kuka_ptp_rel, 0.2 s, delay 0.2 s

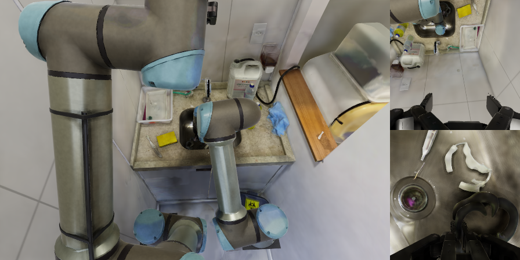R joints 99 -39 103 -156 -88 -55, 581 22 -128, 3 5 -100, -91 42 0, 11. L joints -101 -72 -61 -93 100 -2, 367 68 789, 71 6 -71, 2 100 10, 88. Camera -123 48 1062, 55 -1 -84, -4 -100 -2

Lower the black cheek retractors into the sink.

R: PTP_REL {A1 0.00, A2 -0.11, A3 0.01, A4 -0.05, A5 0.00, A6 0.00}
R: GRIP(28.2)
